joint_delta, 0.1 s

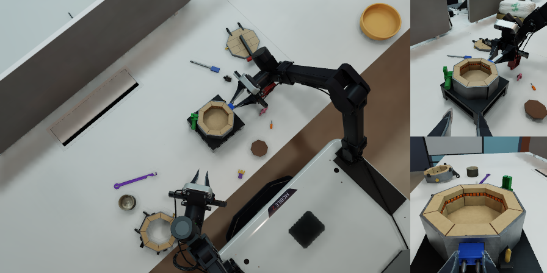R joints 4 117 70 -5 -78 -52, 409 -109 103, 6 98 -17, 100 -6 -2, 23. L joints -4 54 33 5 48 16, 292 155 227, 58 -79 -21, -81 -59 -2, 24. Camera 204 200 1200, 17 -13 -98, -69 -73 -2

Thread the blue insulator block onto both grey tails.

R506496499508504508490 L500500500500500500501
